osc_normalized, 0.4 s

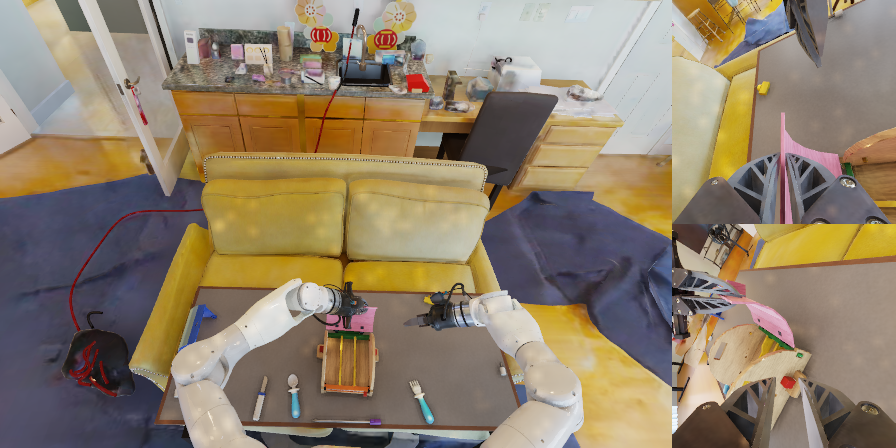R 487 -199 367, 8 80 -59, 45 -56 -70, 17. L 532 -50 385, 29 -70 -65, -91 0 -41, 3. Camera -59 54 1451, 67 1 -74, 5 -100 3

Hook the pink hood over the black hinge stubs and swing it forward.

[0.000, 0.000, 0.000, 0.000, 0.000, 0.000, 0.55, -0.004, 0.008, 0.003, -0.014, 0.001, -0.007, 1.00]
